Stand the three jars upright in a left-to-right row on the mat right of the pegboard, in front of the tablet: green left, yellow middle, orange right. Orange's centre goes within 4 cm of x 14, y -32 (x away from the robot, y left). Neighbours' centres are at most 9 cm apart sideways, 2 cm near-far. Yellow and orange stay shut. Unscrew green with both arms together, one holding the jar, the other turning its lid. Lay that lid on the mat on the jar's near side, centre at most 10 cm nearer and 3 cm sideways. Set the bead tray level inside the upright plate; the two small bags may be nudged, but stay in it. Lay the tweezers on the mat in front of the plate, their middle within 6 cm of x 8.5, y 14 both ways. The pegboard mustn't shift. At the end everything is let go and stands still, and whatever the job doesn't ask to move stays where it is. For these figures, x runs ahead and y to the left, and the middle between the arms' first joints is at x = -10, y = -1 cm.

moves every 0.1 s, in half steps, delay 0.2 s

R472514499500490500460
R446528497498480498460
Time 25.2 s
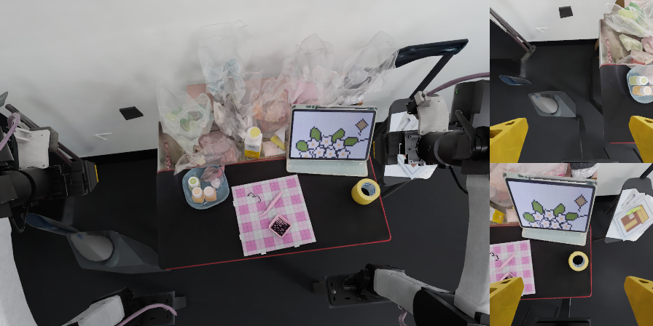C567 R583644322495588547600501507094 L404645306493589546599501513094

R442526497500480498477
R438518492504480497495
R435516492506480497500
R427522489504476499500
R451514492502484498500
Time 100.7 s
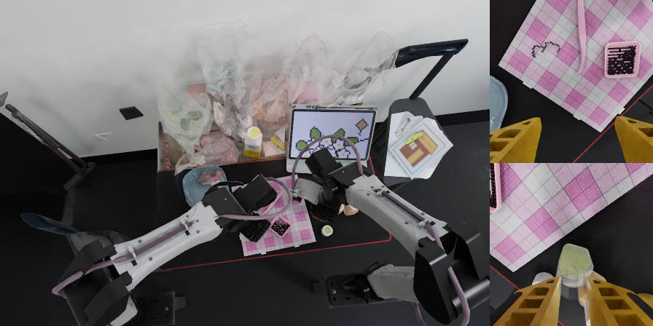C567 R551709305500600500542500591022 L499700295516598514577497436068

hold
hold
hold
hold
R500500500500500500515
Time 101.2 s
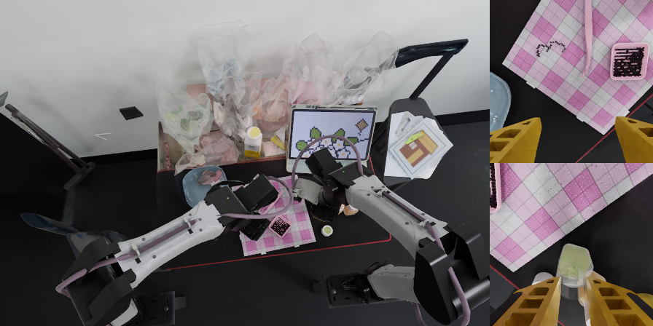C567 R551709305500600500542500591022 L499701296514598515578499437068

R500500500500500500515
R500500500500500500510
hold
hold
hold
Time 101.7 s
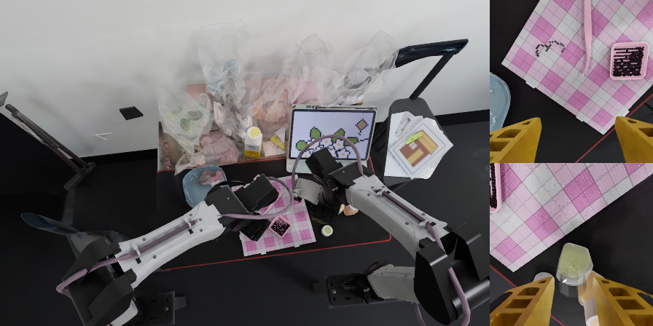C567 R551709305500600500542500591035 L499701296514598515578499437068

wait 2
R500498502
R500494502
R498490502504500500500
R498486504506500503500
R498482504508500503500
R498480502508500503500
R498474502508500503500
R498470502508500503500
R506456501
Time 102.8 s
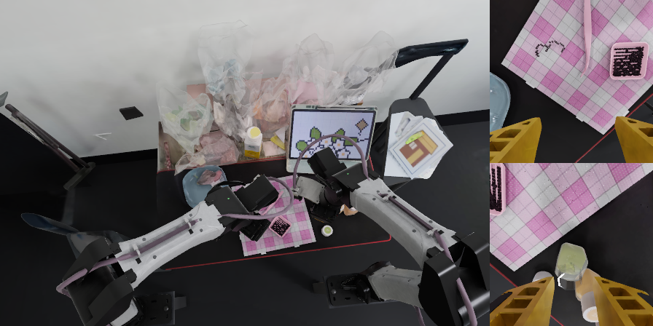C567 R550706306497600505542496590035 L499701296514598515578499437068

R514442504500500500500
R537440511
R555446515502498500500
R559456509
R561460510500492498500 L522500501
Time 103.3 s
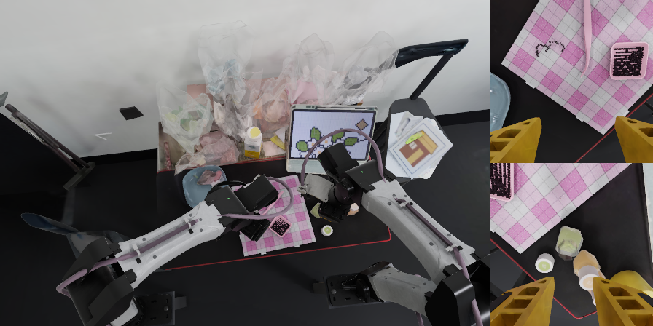C567 R557697304498600504546497589035 L499701296514598515578499437068

R565460508500490498500 L544502499
R572458507498490498500 L563504500
R547468510502490500500 L540504499
R543472511502488500500 L548504502
R541472507500490500500 L554502505
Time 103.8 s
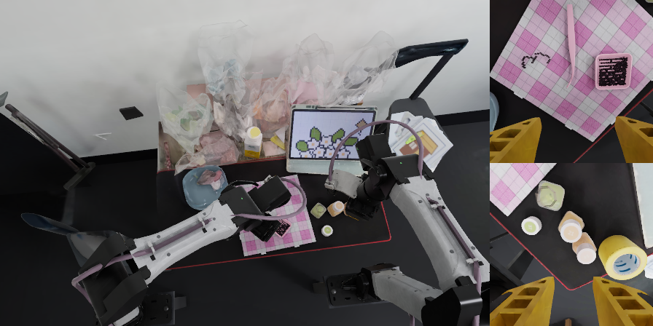C567 R571691304500600501547499588035 L506701295514598514576498435068

R546470506500492498500 L566504504
R539474507500492498500 L554508501
R523482507500492498500 L530506504
R511488509502492500500 L517512506
R503492508500494500500 L513516506
